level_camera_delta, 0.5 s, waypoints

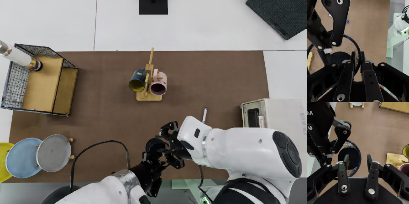R 28 519 -69, -56 82 -7, -15 -1 99, 45. L 36 529 -146, 56 82 8, 14 -1 -99, 11. Camera 882, 1 99 15, 100 -1 0

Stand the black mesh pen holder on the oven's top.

R491507498499500500458 L499500499500500500489
